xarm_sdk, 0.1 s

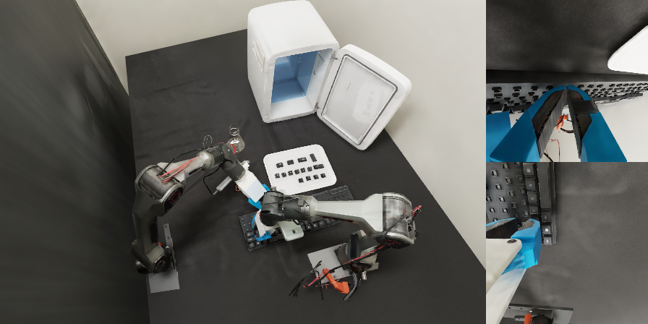R 90 -16 39, 1 3 -100, -97 -26 -2, 19. L 173 -75 31, -39 -55 -73, 64 -74 22, 0. Camera -135 26 955, 48 0 -88, -2 -100 -2
right.set_servo_cartesian([90.1, -15.5, 38.6, -179.1, 1.4, -74.8])
right.set_gripper_position(120)
left.set_servo_cartesian([172.9, -75.4, 31.0, 163.4, 40.1, 29.8])
left.set_gripper_position(0)

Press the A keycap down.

right.set_servo_cartesian([89.6, -16.4, 40.2, -179.8, 0.8, -74.9])
right.set_gripper_position(117)
left.set_servo_cartesian([171.5, -72.3, 9.2, 165.9, 38.9, 31.4])
